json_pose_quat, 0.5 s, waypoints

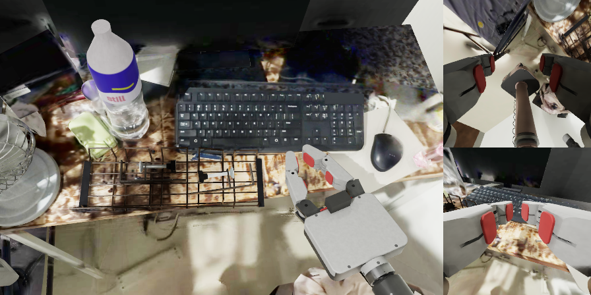R 605 -125 81, 91 26 -31, 30 -95 6, 25. L 342 432 192, 0 2 -100, 69 -72 -2, 106. Camera 304 110 795, 41 -9 -91, -8 -99 7
{"right": {"position": [0.605, -0.125, 0.081], "rotation": [0.063, -0.797, -0.139, -0.585], "gripper": 0.025}, "left": {"position": [0.342, 0.432, 0.192], "rotation": [0.010, -0.928, -0.373, -0.004], "gripper": 0.106}}

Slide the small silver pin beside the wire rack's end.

{"right": {"position": [0.607, -0.150, 0.072], "rotation": [0.054, -0.781, -0.148, -0.605], "gripper": 0.021}, "left": {"rotation": [0.010, -0.928, -0.373, -0.003]}}
